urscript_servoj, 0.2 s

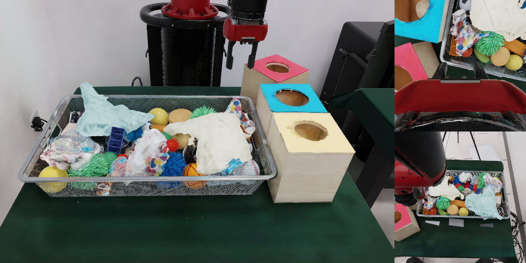R joints -5 -53 -1 125 -5 12 86, 471 102 192, 12 -4 -99, 22 -97 7, 46. Camera 1177 -68 521, -79 8 -61, 7 100 4
servoj([-0.0931, -0.9227, -0.0204, 2.1842, -0.0857, 0.2136, 1.4926])
rq_move(0)

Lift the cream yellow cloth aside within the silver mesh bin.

servoj([-0.1060, -0.8997, -0.0206, 2.1636, -0.0682, 0.2163, 1.3623])
